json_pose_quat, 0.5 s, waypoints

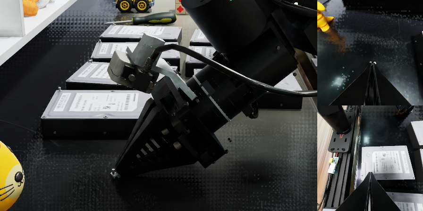R 108 76 66, 0 63 -78, 100 -1 -1, 0. L 284 368 13, 77 20 -61, 25 -97 0, 4. Camera 209 866 270, 8 -93 -36, -100 -9 0
{"right": {"position": [0.108, 0.076, 0.066], "rotation": [0.238, -0.674, -0.660, -0.232], "gripper": 0.000}, "left": {"position": [0.284, 0.368, 0.013], "rotation": [0.054, -0.891, -0.113, -0.437], "gripper": 0.004}}

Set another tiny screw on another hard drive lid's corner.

{"right": {"position": [0.108, 0.076, 0.065], "rotation": [0.239, -0.674, -0.659, -0.233]}, "left": {"position": [0.287, 0.364, 0.039], "rotation": [0.067, -0.876, -0.108, -0.465], "gripper": 0.000}}
